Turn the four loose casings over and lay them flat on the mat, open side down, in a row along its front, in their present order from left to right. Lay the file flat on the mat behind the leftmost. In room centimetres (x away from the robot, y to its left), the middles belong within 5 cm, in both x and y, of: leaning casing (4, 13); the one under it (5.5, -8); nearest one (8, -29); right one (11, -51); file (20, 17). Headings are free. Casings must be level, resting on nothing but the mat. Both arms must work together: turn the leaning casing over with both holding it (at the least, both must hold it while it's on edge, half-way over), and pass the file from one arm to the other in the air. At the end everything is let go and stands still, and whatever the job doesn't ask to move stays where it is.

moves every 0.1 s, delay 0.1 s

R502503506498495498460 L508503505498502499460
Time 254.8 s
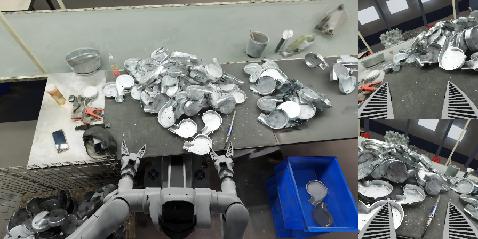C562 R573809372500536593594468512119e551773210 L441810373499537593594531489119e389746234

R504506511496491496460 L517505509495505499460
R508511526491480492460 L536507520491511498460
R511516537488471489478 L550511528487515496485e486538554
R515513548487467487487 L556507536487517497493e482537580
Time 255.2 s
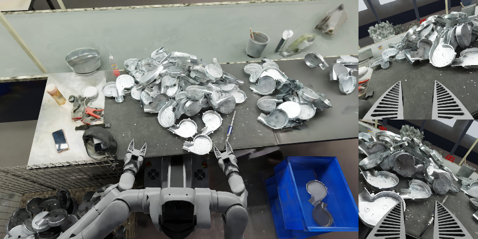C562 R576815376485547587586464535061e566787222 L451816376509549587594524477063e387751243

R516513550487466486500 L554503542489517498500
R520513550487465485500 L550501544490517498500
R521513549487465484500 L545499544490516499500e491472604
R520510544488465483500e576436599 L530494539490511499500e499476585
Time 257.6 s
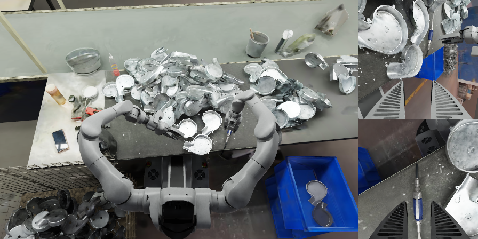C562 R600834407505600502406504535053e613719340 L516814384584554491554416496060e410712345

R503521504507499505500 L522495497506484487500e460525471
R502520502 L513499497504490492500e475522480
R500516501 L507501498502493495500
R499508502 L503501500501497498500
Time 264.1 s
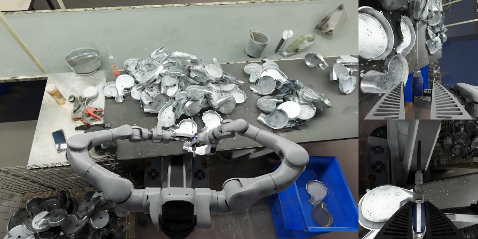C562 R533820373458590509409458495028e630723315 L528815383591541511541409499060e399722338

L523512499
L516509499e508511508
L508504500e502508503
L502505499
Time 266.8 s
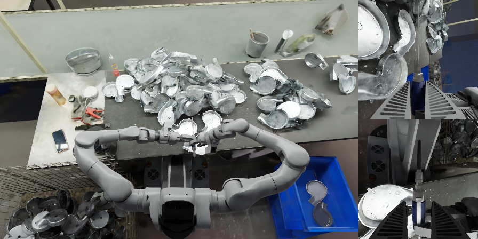C562 R534818373457590510409458495054e631723314 L535818383591541511541409499029e403725343

R516463497 L495501502501502501490
R509469501 L479505509505508506490
R501479504 L466509514508514509490
R498490503 L454510522511517512490
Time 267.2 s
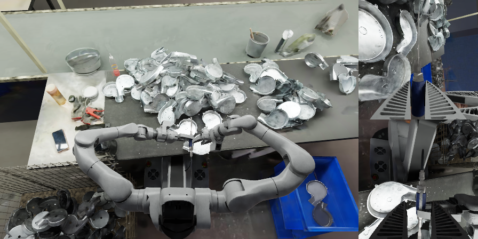C562 R537806373457590509410457496054e632721310 L530820385589545505545411492029e404723343

R497496503e496485506 L449511523512519514490e513489508
R498499501e497486504 L448510525512519514490e515491510
R500498501 L446514522510518514490
L447514521511519514490
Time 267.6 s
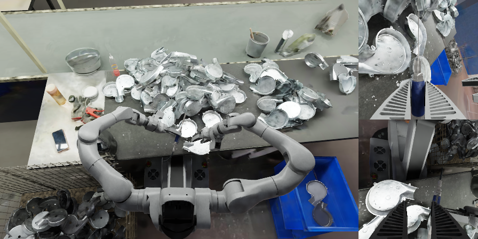C562 R536804374457590510410458495054e631717312 L506826394577563490556426462029e411718347

L450509525512519514490
R501501498 L450510524512519514490
R501501498 L450510524512519514490e518498509
Re498491501 L451509526513520513490e514500507
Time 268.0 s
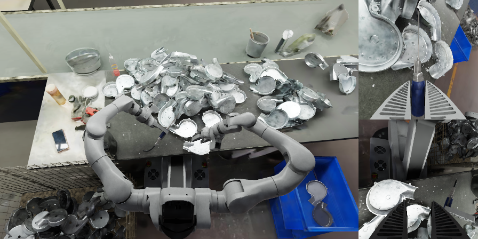C562 R536804374457590509410458495054e631716312 L486830402561578484555444438029e419715351

Re498490501 L451511523512519513490
R500498503 L450512523512519513490
L451509526512520513490
L451510526512520513490
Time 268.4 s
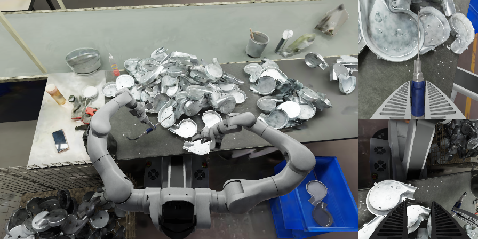C562 R536804374457590509410458495054e631715312 L462836412537591484542468415029e424714353

L451510526513520513490
L450510525513520514490
L450510526513520514490
Re498492501 L458513522510517511490e493506499
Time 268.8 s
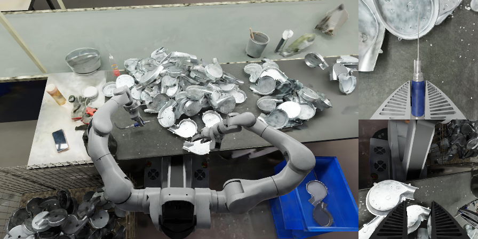C562 R536804374457590509410457495054e631714312 L443840421518598492523488403029e425714354

Re498492501 L465517518508514509490e493510499
R501498502 L478525509505508505490
L489528504503504502490
L496523501
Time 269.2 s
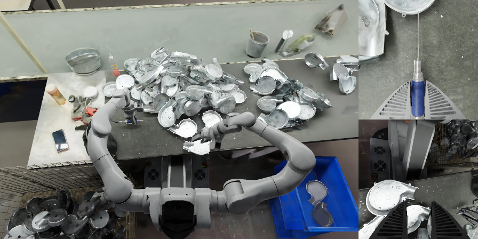C562 R536804374457590509410458495054e630712312 L431847427507600500508499400029e423717354

L497517500
L499509501
L500503502
L501501503
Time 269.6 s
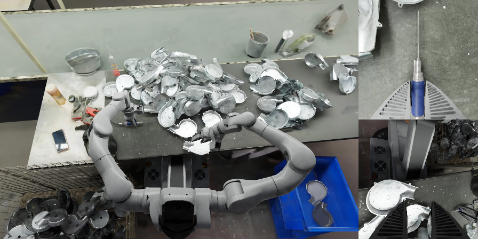C562 R536804374457590509410458495054e630712312 L430852427506600500508499400029e424720355

L501500503
L501500502
L501500502
hold
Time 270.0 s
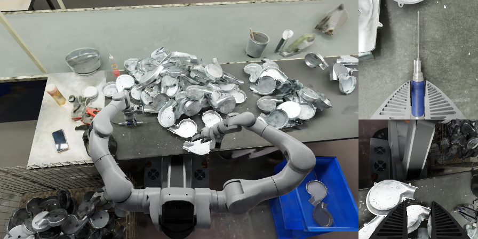C562 R536804374457590509410458495054e630712312 L430852427506600500507500400029e424720355

hold
hold
hold
R496496502497502504525 L500501500500500500525
R493492505494504507525 L500501500500500500525
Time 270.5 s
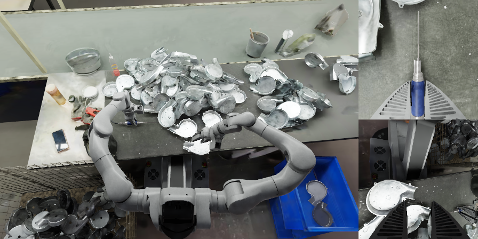C562 R536804374457590509410457496060e630712312 L430852427506600501507500400029e424720355

R485484509488508513515 L499491500500500500524
R479477514485511519500 L499481500500500500505
R478475517483512521500 L505468498500498500500
R477475518481513522500 L512460496500497499500
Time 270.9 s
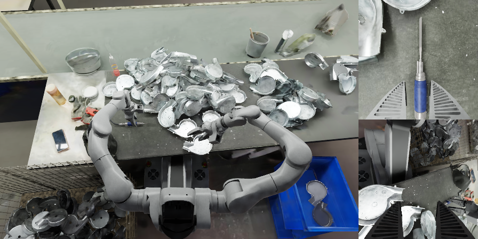C562 R529795380436577500424437519078e629714317 L432846427506600501507500400052e423716353

R476475518481513522500 L530463494501494497500
R477476517482513521500 L543471492502491496500
R477475517482512522500 L554480490503490496500
R478476517481512522500e498523510 L558485488503489495500
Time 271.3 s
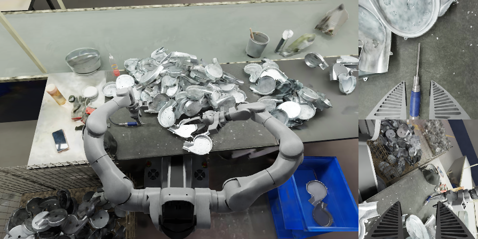C562 R519782388415552497453426548078e627719322 L448835425511599505517503401052e421707350

R478477517480513522500 L559488486502489495500e495496496
R478477517481513522500 L557489486502489496500e495503499
R478477517481513522500 L555495481501488496500
R477476516481513522500 L556497480501488496500
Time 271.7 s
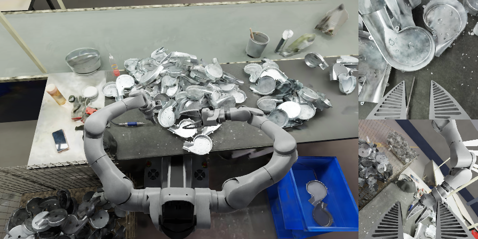C562 R511772395404527503483430570078e626725324 L471829422517598512530506405052e420705349

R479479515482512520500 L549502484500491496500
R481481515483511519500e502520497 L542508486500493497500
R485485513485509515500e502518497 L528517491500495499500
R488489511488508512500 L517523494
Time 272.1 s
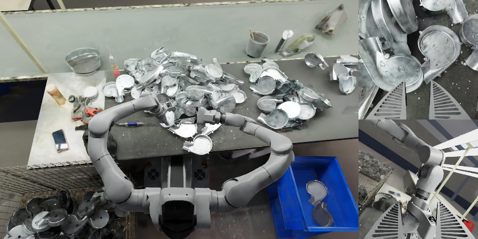C562 R503762401401502515512448584078e626731325 L491828419521596517542507410052e423709352

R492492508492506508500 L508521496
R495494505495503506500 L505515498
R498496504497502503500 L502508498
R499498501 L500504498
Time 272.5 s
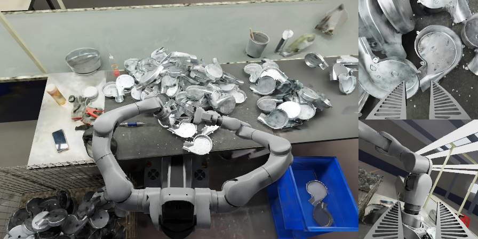C562 R499760403403493522523458588078e627734324 L495835418521596517543506410052e426713354

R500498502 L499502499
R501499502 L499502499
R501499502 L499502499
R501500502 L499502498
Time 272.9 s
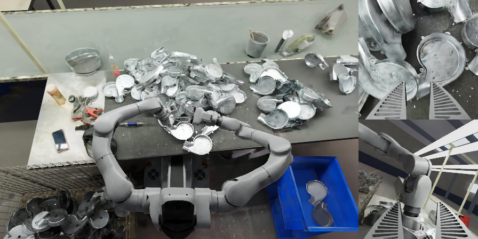C562 R499759403403493522523459588078e627734324 L494835418521596517543506410052e426713354

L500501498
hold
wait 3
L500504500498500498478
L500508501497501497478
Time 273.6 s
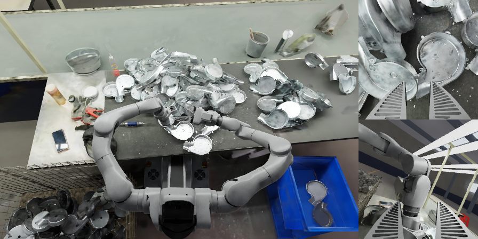C562 R500759404403493523524459588078e627734324 L495836417522596515543504410040e426714354

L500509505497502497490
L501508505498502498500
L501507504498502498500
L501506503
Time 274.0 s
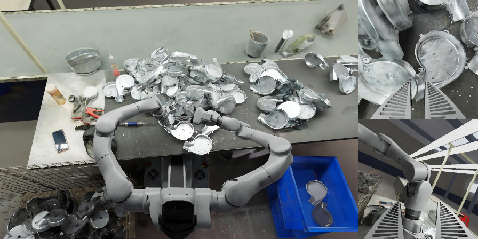C562 R500759404403493523524459588078e627734324 L495839418525596510541499409029e427715355

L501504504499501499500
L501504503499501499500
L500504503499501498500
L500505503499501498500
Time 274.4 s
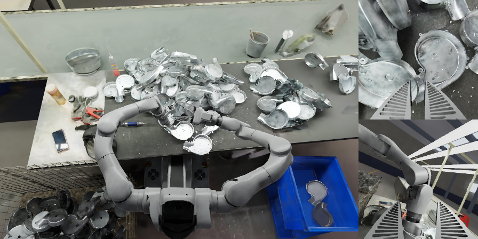C562 R500759404403493523524459588078e627734324 L495841419527596508540497408029e428716356

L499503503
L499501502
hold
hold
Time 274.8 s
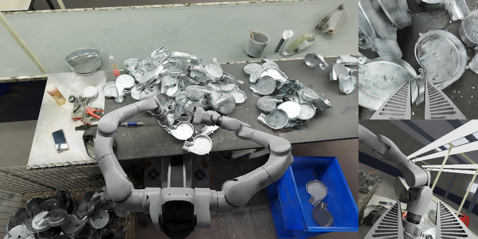C562 R500759404403493523524459588078e627734324 L495842419528596508539496408029e428717356

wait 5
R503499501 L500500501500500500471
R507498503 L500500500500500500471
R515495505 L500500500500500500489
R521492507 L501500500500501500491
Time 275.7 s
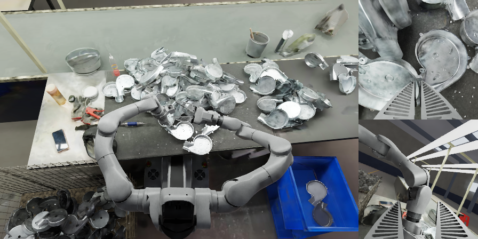C562 R501759404403493523524459588078e627734323 L495842419528596508539496408010e428717356

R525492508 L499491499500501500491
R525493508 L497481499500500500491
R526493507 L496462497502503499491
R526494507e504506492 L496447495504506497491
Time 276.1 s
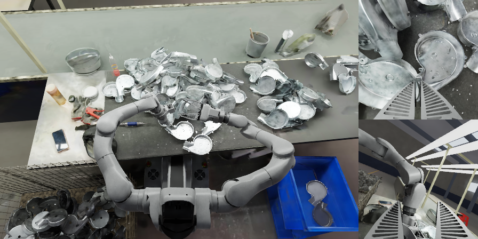C562 R512756408403493523524459588078e628735321 L494836418529596507537496407009e425713353

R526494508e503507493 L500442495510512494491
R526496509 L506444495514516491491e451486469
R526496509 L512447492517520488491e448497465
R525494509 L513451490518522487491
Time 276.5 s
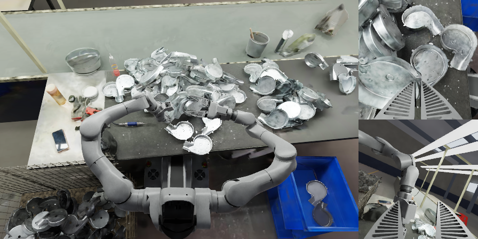C562 R522753411403493523524459588078e629736318 L497814415541590516515510402009e411707344

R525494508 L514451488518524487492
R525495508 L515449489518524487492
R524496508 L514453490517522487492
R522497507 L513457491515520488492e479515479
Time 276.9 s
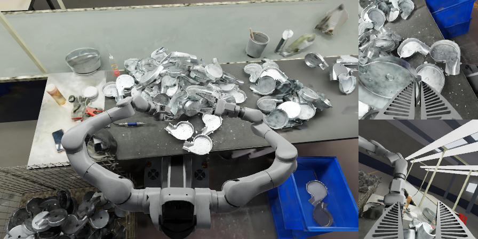C562 R532750414403492523524459588078e630737318 L503796411562576519486534407009e397709332

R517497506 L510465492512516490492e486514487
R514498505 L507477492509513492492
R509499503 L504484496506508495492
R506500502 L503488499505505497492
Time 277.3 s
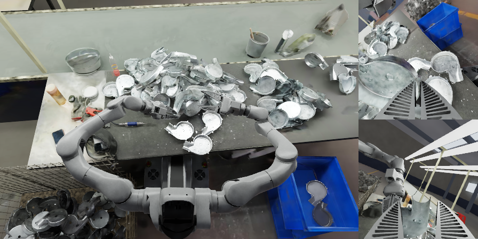C562 R537749416403493523524459588078e630737318 L506785408573567516474548416009e393712328

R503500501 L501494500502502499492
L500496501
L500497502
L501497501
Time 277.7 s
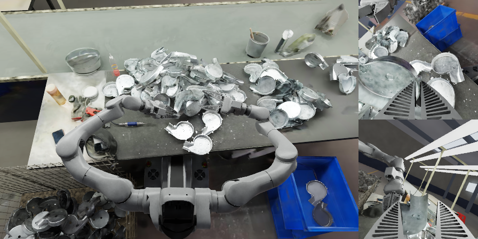C562 R538749416403493523524459588078e630737318 L506784407574566515472550418009e392712327

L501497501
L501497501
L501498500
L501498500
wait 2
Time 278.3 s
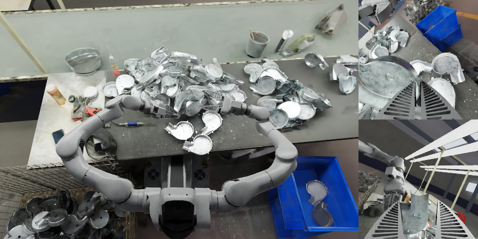C562 R538749416403493523524459588078e629737318 L507783408574565515472550418009e392712327

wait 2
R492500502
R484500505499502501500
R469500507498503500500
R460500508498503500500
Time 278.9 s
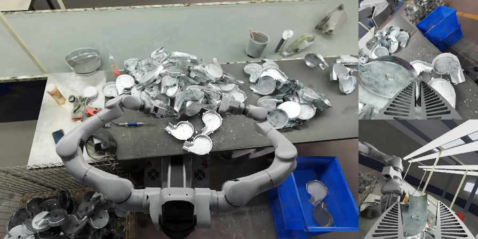C562 R534749418404492525526460588078e629737319 L507783408574565515472550418009e392712327

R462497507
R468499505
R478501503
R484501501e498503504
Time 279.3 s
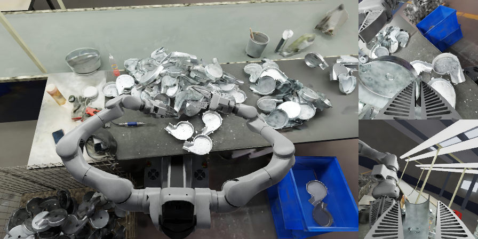C562 R521748422404492528529461588078e627735323 L507783408574565515472551418009e392712327

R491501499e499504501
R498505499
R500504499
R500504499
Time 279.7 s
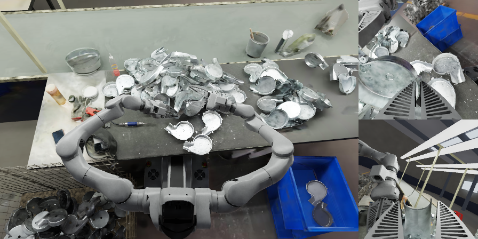C562 R518747422404492527528461588078e627735324 L507783408574565515472551418009e392712327

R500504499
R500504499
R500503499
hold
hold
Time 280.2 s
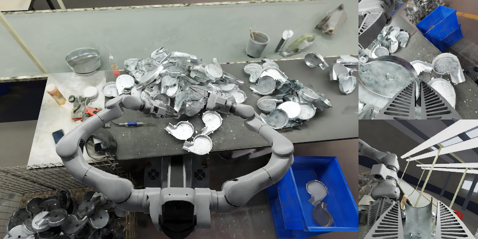C562 R519748422404492527528461588078e627735324 L507783408574565515472551418009e392712327

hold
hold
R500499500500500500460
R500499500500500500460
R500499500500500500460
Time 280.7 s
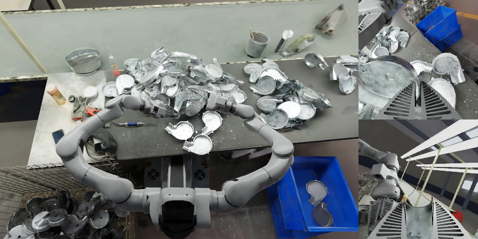C562 R519748422404492527528461588060e627735324 L507783408574565515472551418009e392712327

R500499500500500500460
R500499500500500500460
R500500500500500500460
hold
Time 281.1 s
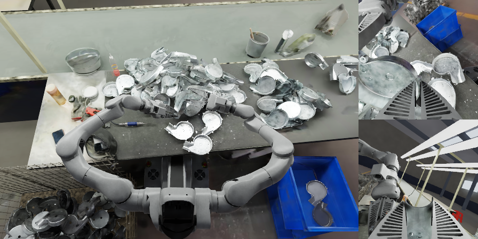C562 R519748422404492527528461588058e627734323 L507783408574565515473551418009e392713327

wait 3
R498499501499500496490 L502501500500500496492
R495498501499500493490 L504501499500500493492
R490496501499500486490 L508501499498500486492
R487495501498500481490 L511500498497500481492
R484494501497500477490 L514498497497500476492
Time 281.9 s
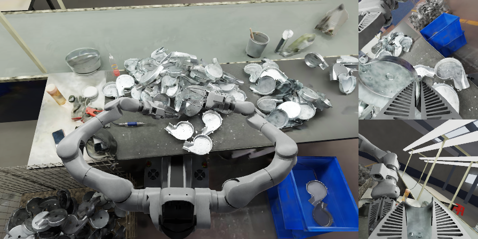C562 R515747423404509528522459589058e627726323 L509784408584553514481553417009e391718328

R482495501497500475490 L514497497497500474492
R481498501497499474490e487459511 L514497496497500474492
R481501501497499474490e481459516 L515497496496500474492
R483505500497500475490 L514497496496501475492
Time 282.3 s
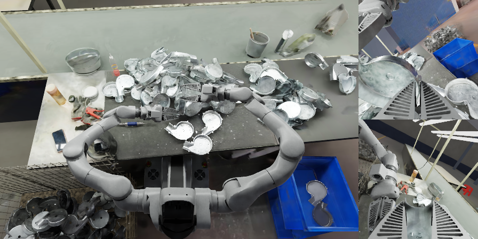C562 R508746424413542526508459591058e622710325 L515782407597522513500553415009e393731332

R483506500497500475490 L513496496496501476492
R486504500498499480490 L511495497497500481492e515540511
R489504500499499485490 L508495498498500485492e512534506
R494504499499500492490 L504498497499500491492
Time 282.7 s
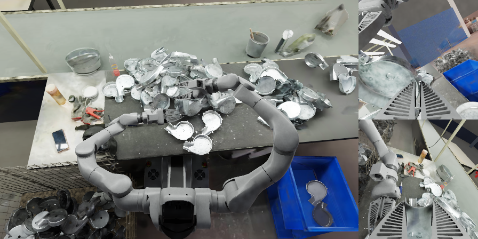C562 R503747424426563525497460592058e614698331 L518780407599499512511548413009e398743337

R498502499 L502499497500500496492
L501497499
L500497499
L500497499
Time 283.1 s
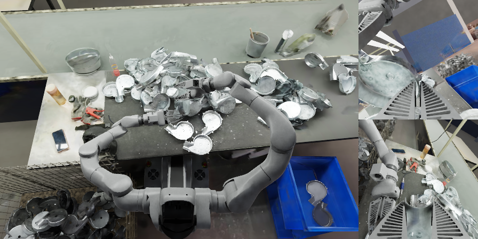C562 R503748424429566525495461592058e611695332 L519780406599494512514547413009e400747338

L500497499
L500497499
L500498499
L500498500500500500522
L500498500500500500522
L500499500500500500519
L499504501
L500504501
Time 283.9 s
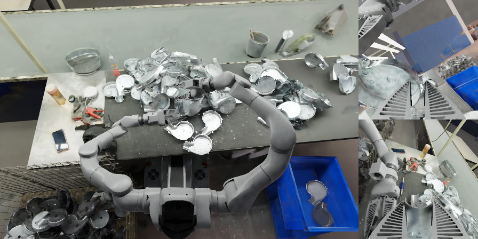C562 R503748424430567525496461592058e611695332 L519779406599493512514548413029e400747337

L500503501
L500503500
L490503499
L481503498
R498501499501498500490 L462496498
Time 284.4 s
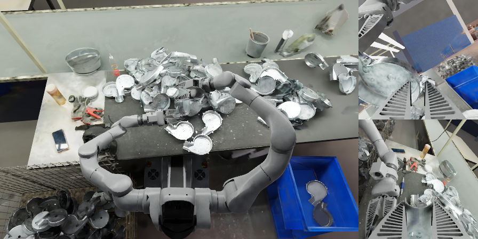C562 R503748424430567525496461592058e611695332 L516780406599493512514547413029e398746336

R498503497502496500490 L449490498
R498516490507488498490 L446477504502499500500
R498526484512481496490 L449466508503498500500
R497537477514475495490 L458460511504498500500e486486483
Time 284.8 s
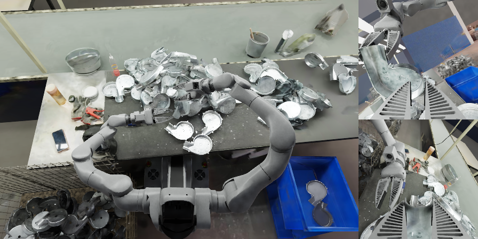C562 R502751422428566522484454587058e611697333 L499774406599493513514547413029e394743331

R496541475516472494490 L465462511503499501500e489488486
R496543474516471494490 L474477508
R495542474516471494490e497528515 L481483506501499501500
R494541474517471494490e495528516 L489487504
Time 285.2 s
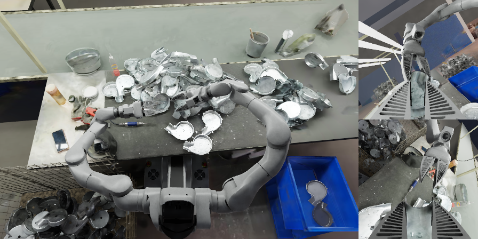C562 R500766413429569510449439561058e611705337 L486761410599493513515550415029e390739327

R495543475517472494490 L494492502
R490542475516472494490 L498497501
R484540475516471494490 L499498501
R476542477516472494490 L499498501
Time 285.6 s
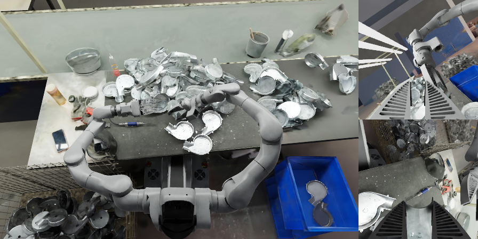C562 R497782404434575500426435518058e607713344 L484759410599493514516551415029e389737326

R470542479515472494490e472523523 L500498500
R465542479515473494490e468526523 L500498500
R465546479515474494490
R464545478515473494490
